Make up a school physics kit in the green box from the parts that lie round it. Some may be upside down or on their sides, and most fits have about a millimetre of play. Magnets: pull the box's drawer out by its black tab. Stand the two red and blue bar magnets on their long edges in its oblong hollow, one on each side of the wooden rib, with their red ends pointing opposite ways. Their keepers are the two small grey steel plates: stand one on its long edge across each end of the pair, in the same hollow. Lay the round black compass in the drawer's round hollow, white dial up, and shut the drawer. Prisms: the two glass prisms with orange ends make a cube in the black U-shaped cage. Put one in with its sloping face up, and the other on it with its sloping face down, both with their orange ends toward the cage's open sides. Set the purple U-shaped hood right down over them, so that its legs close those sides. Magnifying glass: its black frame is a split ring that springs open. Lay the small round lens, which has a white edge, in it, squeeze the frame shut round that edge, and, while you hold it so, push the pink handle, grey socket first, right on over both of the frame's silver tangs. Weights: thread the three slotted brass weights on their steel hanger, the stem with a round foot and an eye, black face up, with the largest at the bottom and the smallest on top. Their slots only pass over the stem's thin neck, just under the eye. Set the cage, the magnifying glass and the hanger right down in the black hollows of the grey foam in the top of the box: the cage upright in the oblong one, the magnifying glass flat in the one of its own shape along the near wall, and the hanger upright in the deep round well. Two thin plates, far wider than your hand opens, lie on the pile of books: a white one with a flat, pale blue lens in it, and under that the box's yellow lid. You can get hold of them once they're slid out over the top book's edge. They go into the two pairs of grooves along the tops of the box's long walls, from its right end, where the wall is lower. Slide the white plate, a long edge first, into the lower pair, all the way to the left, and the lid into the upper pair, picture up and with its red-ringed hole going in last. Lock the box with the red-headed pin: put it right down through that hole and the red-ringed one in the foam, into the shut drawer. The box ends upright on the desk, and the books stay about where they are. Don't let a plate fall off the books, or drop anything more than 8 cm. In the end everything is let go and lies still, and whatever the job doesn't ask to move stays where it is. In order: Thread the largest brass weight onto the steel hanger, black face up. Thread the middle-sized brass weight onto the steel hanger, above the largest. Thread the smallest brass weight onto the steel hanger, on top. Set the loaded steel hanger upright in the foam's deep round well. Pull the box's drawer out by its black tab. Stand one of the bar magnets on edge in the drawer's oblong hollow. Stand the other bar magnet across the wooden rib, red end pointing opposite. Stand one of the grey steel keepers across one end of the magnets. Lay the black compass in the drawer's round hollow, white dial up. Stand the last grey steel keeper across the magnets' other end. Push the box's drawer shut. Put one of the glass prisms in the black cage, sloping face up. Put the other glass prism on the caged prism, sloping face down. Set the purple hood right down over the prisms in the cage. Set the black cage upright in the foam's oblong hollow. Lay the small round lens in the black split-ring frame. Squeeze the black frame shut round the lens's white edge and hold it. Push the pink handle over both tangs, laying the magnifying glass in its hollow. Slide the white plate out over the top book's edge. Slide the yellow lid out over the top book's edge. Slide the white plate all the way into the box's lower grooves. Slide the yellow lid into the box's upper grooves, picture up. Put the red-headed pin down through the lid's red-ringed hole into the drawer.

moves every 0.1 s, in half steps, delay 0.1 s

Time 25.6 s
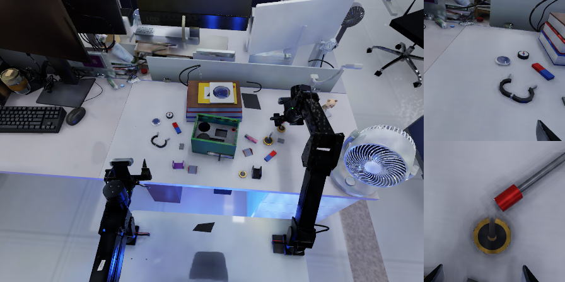C558 R594716408498596527600500508057 L433699352499523597600496502088

R504514508
R504514506
R504514506500498500500
R504514506
R502508506
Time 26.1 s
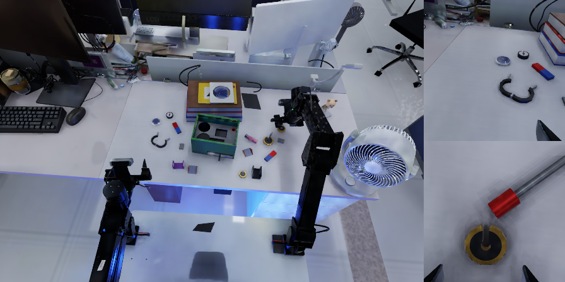C558 R595720409497597526600500509057 L433699352499523597600496502088

R502500506
R500498504
R500498504
R500498504
hold
